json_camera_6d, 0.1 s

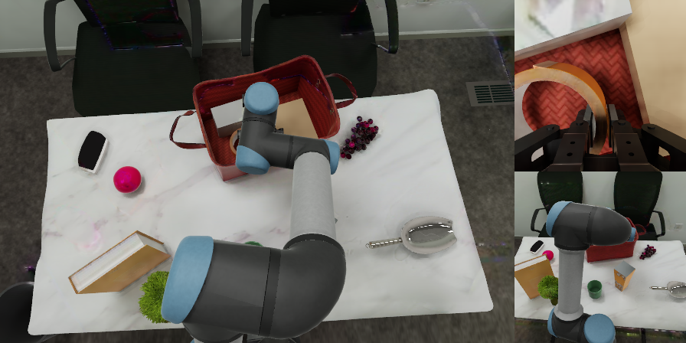R 9 -84 1120, 0 27 96, 100 -4 1, 11. Camera 1104, 1 -28 -96
{"arm": {"position": [0.009, -0.084, 1.120], "rotation": [-0.043, -0.962, 0.269, 0.999, -0.040, 0.014], "gripper": 0.011}}

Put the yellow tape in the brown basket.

{"arm": {"position": [0.010, -0.078, 1.131], "rotation": [-0.041, -0.960, 0.277, 0.999, -0.038, 0.015], "gripper": 0.000}}
